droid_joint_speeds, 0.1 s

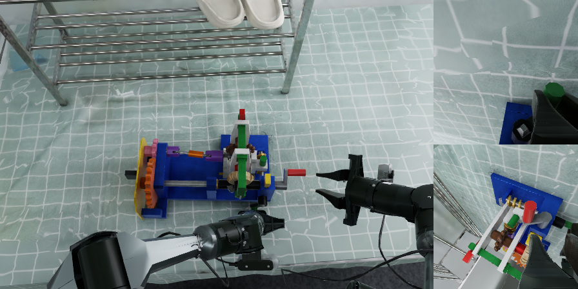R joints -26 67 -34 57 64 31, 242 -238 149, 44 60 -66, -87 10 -49, 29. L joints -69 111 -75 24 42 92, 196 -95 34, 33 -19 -92, 7 98 -18, 15. Camera -8 -1 899, 43 -1 -90, -5 -100 -1

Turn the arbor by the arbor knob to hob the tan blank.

[-0.01, 0.01, 0.01, 0.01, -0.01, -0.03, 0.68, 0.00, 0.00, 0.00, 0.00, 0.00, 0.00, 1.00]
